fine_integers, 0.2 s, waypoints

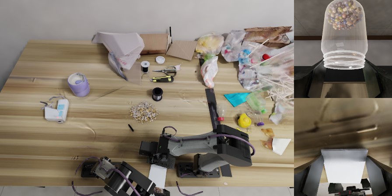R 30 -44 15, 15 -4 -99, -24 -97 0, 76. L -86 -27 -55, 34 1 -94, 0 100 1, 66. Camera -165 36 926, 54 -2 -84, 0 -100 2
2962,-4414,1503,30882,-3736,2471,7641,-8600,-2716,-5492,74,27925,168,6575

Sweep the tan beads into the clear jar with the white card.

3044,-3602,1800,30944,-2572,2770,6044,-8723,-2703,-5433,-7,27962,123,5004
